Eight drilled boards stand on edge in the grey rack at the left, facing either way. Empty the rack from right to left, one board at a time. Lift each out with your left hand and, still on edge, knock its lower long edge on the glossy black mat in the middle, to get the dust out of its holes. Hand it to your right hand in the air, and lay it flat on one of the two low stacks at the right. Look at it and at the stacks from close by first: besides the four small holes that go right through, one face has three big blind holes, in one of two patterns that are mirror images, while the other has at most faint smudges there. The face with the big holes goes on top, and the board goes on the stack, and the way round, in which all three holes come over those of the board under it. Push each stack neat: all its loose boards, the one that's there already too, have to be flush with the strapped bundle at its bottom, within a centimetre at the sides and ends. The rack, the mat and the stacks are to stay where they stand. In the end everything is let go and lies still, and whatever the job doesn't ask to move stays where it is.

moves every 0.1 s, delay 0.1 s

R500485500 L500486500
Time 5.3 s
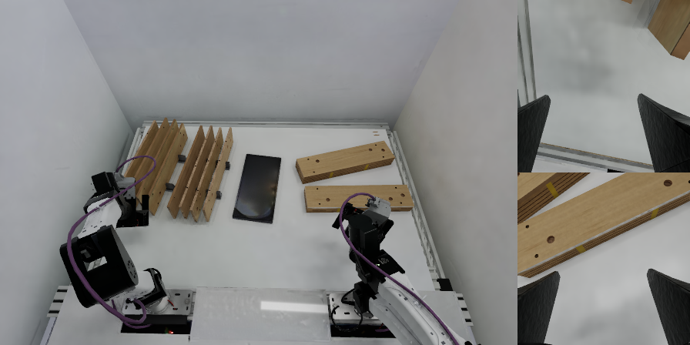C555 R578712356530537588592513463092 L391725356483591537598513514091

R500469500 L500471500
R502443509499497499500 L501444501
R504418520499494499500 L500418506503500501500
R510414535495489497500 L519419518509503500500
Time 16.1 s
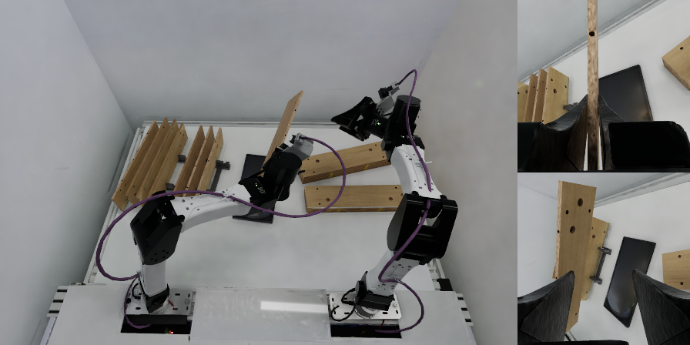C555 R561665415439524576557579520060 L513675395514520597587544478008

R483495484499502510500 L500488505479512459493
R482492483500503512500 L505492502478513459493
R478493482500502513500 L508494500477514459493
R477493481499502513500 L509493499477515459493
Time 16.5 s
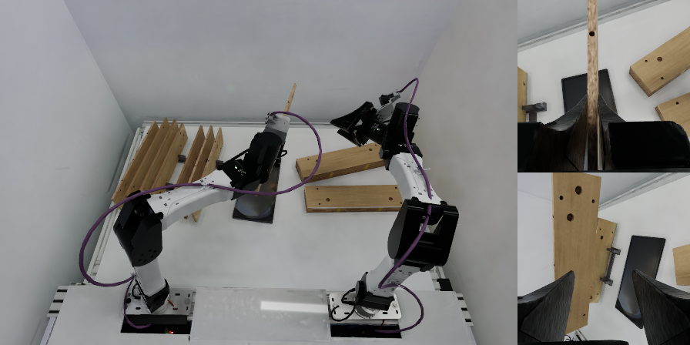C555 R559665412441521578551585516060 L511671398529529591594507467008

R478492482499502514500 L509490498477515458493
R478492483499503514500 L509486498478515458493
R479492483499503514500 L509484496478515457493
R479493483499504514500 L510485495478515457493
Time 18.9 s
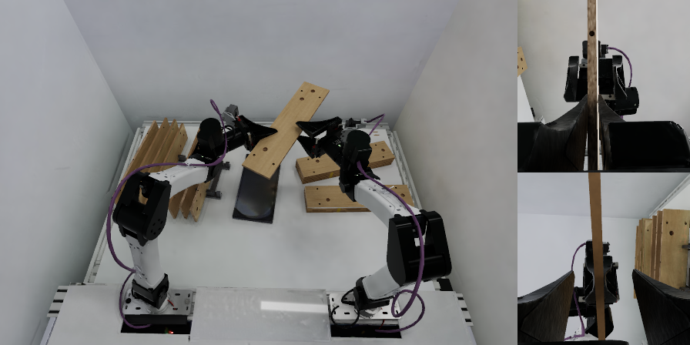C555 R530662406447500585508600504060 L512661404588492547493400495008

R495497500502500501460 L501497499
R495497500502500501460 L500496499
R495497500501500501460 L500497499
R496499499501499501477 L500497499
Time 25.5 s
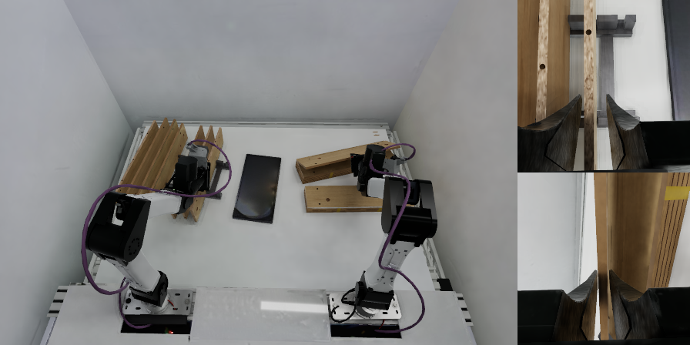C555 R589716422523546586515585450028 L451720403516551585598499482024

R502519494496501501512
R501520493495501501508
R501517494495501501500
R501508497497501500500
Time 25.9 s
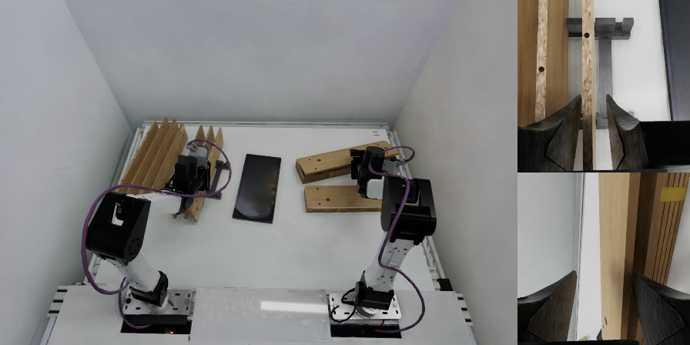C555 R589719422523547585514585449056 L451720403517550585598499481024

R501502499
hold
R504499486498500499536 L500500500500500500476
R508496474498498497536 L500500500500500500476
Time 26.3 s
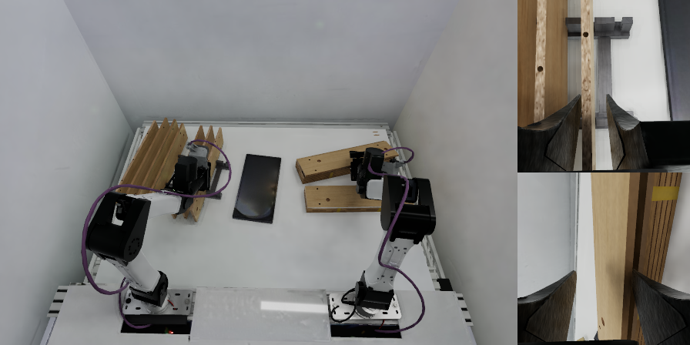C555 R589720421523548585514584448060 L451720403517550585598499481020

R508493471495488488527 L500500500500500500484
R505483476495476479500 L501500499500500500493
R499479485494464471500 L501489500500500500493
R493486485491456467500 L501477499500500500493
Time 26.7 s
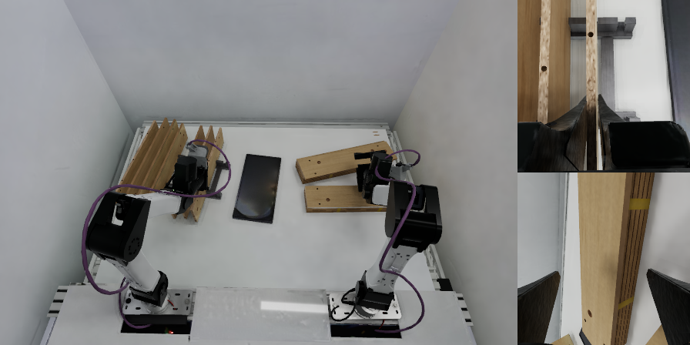C555 R594720414523550584525580446091 L450720403516550585598500482008

R490494486488452464500 L500459499
R489494489488449463500 L500441500
R488497492489448462500 L511432502502501499493
R488501492489448462500 L521429504505502499493
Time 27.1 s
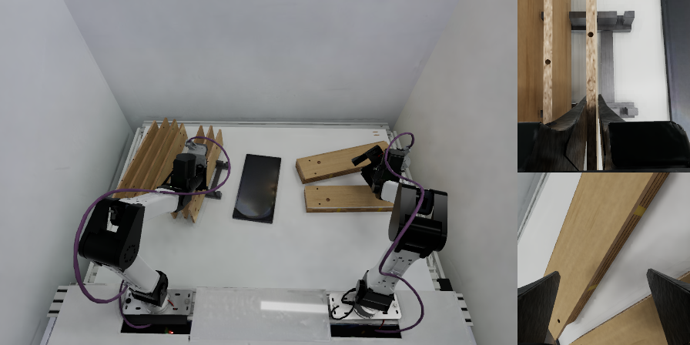C555 R594719411507555583566559455091 L450715401516554582598500481008

R488510493488448463500 L542447501505505498493
R489520494487449463500 L558468496504507499493
R489530495485451465500 L565482494503507499493
R487533494485452467500 L566488496503505500493
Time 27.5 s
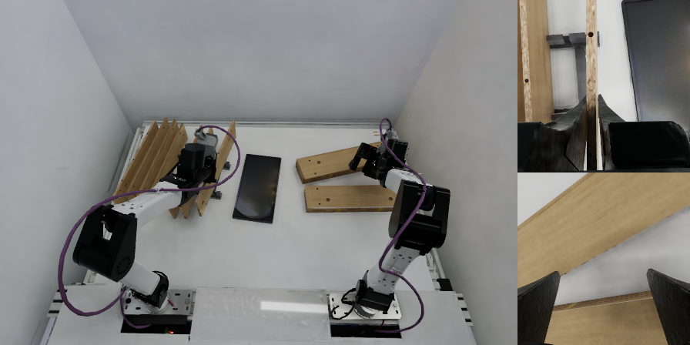C555 R595721411493565575597523489091 L467705398526553580595499470008

R484529503488461475500 L564488502504504499493
R480523513492469482500 L563486505506503499493
R480513518495479490500 L559490507507502498493
R483506518497486495500 L556496508508501497493
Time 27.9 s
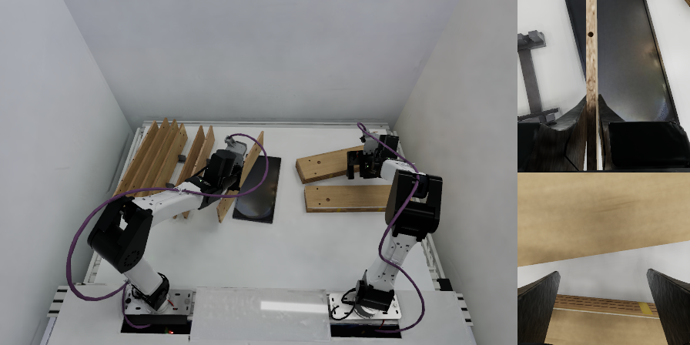C555 R593729413487574566599503515091 L485709394532557576592499461008

R487500513498491498500 L538505512508499497493
R489496511499494499500 L523509516509497496493
R489497508499495500500 L510505519510495495493
R489497506499495500500 L505506517509495495493
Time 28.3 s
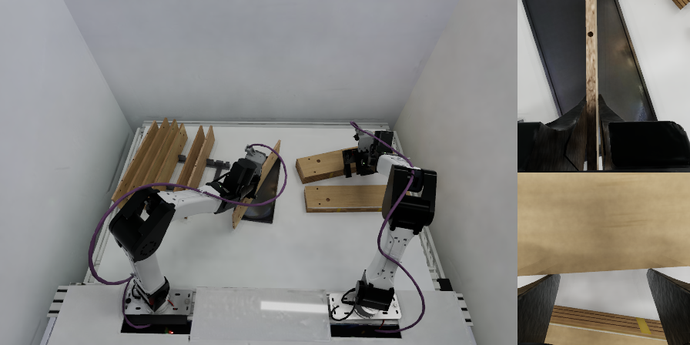C555 R592731417486576563598501521091 L496717392535557574590500457008

R489498504500496500500 L502510514508495496493
R489497503500496500500 L501514512506495497493
R489497503500496500500 L500516510505496498493
R489498503500496501500 L499519508504496499493
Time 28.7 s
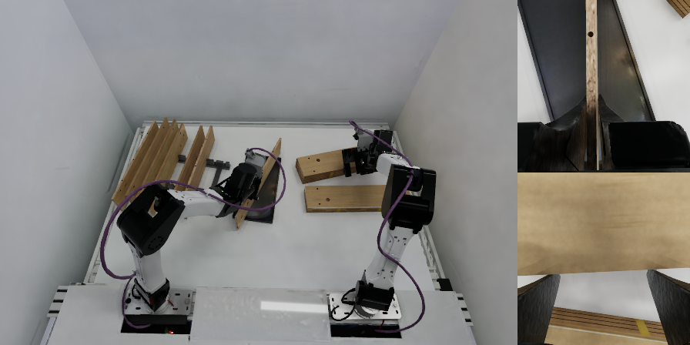C555 R592731417486576563598500521091 L497721394536553577591499458008

R500500500500500500500 L500500500500500500493
R500500500
R502501499 L498497496
L497496495
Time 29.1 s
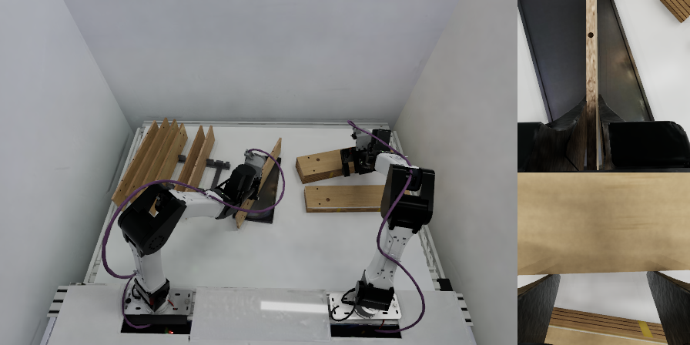C555 R591731418486576563597500522091 L498721394537550578591499458008

R502501499 L497496495
R502483488500499501500 L498470495499499503493
R503466476500498501500 L499444495501499504493
R497438476500498506500 L505421496508496511493
R490412480502498511500 L515403499518493516493
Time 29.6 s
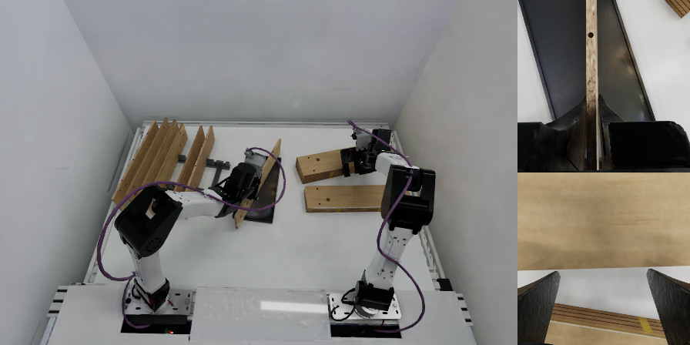C555 R590728416485577562597500523091 L497718392536554576591500458008

R479406489504500522500 L522397504528491521493
R469412494505502532500 L521401505533488525493
R459425490503502540500 L512408507534485528493
R454433487501502545500 L505414510535482530493
